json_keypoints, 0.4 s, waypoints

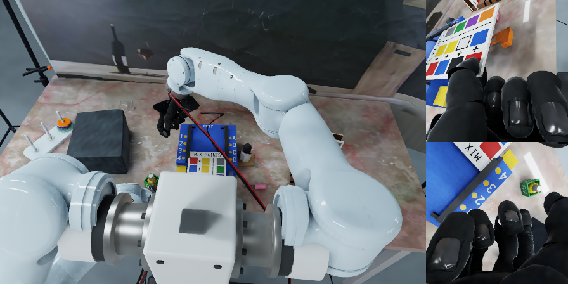R 419 140 190, -79 9 -61, -61 -23 75, 23, tips -28 -125 201, -5 -157 188, -7 -127 124, 12 -123 117, 18 -112 91. L 294 52 96, 74 -68 1, -2 -3 -100, 1, tips 4 140 203, 13 139 187, 4 121 123, 13 120 110, 28 119 94. Camera -191 -32 915, 64 2 -77, 7 -100 3
{"right": {"points": [513.2, 128.2, 263.3, 432.1, 144.5, 173.7, 405.6, 134.5, 206.2], "thumb": [-28.5, -125.0, 201.4], "index": [-4.9, -157.2, 188.0], "middle": [-6.6, -127.0, 124.3], "ring": [12.3, -123.0, 116.8], "little": [18.4, -112.1, 91.3]}, "left": {"points": [205.6, 133.6, 95.4, 293.9, 52.2, 85.8, 294.3, 52.8, 106.9], "thumb": [4.2, 139.8, 202.9], "index": [12.8, 139.3, 187.3], "middle": [4.2, 120.9, 123.4], "ring": [12.7, 120.0, 110.2], "little": [28.4, 118.7, 94.3]}}

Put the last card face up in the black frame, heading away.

{"right": {"points": [513.4, 128.6, 263.1, 433.3, 144.5, 172.2, 405.0, 134.1, 207.0], "thumb": [-27.3, -125.9, 201.3], "index": [-4.1, -156.2, 187.3], "middle": [-6.7, -127.0, 124.3]}, "left": {"points": [246.7, 135.4, 93.8, 335.2, 54.2, 85.6, 335.4, 54.8, 105.6], "thumb": [4.0, 140.1, 202.8], "index": [12.8, 139.4, 187.4], "ring": [12.6, 120.1, 110.2]}}
